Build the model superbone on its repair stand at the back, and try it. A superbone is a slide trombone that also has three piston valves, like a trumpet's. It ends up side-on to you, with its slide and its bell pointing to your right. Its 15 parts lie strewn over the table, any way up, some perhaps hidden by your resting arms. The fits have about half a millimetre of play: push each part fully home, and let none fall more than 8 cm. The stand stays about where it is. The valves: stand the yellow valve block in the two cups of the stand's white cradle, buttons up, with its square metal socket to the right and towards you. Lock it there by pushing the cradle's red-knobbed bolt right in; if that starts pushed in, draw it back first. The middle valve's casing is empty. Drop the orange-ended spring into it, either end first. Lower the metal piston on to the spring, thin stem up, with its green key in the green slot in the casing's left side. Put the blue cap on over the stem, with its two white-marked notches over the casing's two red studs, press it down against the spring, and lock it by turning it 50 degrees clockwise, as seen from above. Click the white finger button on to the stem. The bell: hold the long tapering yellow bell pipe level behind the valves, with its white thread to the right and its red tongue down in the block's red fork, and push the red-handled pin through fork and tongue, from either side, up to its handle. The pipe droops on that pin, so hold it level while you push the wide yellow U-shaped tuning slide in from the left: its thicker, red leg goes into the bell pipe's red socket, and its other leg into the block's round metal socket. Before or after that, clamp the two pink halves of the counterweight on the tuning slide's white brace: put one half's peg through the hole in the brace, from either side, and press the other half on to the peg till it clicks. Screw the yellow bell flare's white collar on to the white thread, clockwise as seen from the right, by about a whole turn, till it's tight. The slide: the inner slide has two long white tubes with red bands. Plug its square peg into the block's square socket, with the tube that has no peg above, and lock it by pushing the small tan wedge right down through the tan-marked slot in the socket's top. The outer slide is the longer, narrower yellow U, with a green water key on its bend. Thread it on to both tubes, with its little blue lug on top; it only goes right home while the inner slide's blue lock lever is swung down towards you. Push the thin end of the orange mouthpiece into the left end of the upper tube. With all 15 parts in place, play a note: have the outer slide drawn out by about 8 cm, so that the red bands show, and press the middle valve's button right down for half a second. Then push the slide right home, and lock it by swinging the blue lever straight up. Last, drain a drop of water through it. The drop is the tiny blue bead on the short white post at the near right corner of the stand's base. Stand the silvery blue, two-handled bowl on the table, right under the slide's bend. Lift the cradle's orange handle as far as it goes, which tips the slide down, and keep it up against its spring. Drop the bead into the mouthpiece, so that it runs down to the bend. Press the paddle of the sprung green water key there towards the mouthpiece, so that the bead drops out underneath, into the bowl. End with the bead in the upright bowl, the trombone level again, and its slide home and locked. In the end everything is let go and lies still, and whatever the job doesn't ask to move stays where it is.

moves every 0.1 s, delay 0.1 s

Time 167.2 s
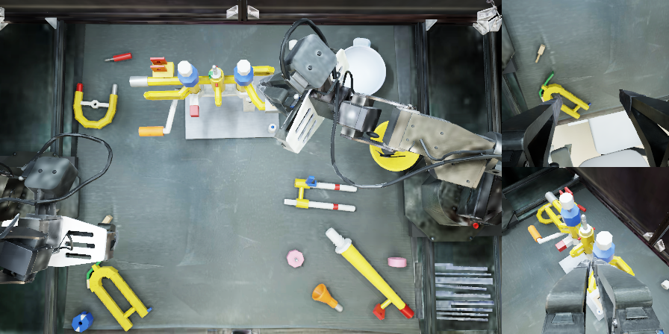C586 R508638292428552546554501584000 L435654228513599501598487486062

L478521470504524502500
L479522470505524501500
L479522469505523501500
L478523469505523501500
L478524470505523501500
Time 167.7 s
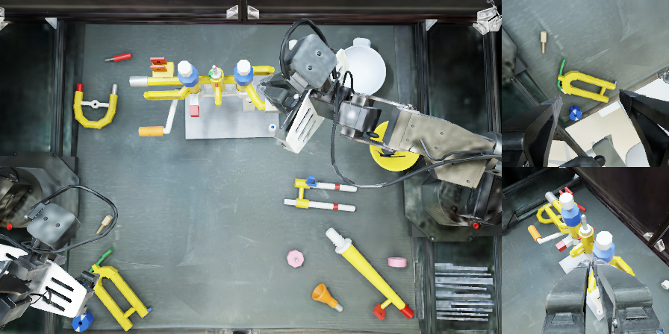C586 R508638292428552546554501584000 L426660216514599500587488453062

L478525470505524501500
L479526470505524501500
L486519481505515501500
L486520482505515501500
L484522479505518501500
